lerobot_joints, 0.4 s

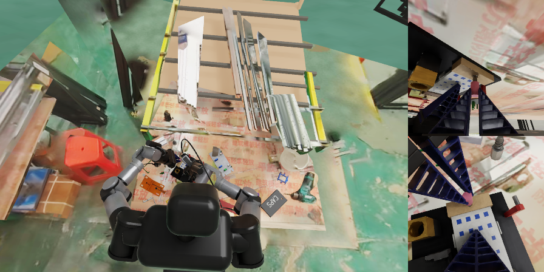R joints -42 -20 58 -81 -25 45 -72, 414 67 29, 44 49 -75, 74 -67 0, 0. L joints -42 41 -42 -71 80 55 -35, 438 118 53, 15 -47 -87, 95 31 0, 13. Camera 10 -49 1379, 42 1 -91, 5 -100 1
{"right_j1.pos": -41.9, "right_j2.pos": -19.6, "right_j3.pos": 57.6, "right_j4.pos": -80.6, "right_j5.pos": -25.3, "right_j6.pos": 44.5, "right_j7.pos": -72.2, "right_grip.pos": 0, "left_j1.pos": -42.2, "left_j2.pos": 41.1, "left_j3.pos": -41.7, "left_j4.pos": -70.9, "left_j5.pos": 80.2, "left_j6.pos": 55.3, "left_j7.pos": -35.2, "left_grip.pos": 13}

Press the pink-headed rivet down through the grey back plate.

{"right_j1.pos": -41.8, "right_j2.pos": -19.7, "right_j3.pos": 57.9, "right_j4.pos": -80.2, "right_j5.pos": -25.7, "right_j6.pos": 45.0, "right_j7.pos": -72.3, "right_grip.pos": 0, "left_j1.pos": -42.5, "left_j2.pos": 42.6, "left_j3.pos": -41.4, "left_j4.pos": -73.8, "left_j5.pos": 80.1, "left_j6.pos": 56.3, "left_j7.pos": -37.5, "left_grip.pos": 0}
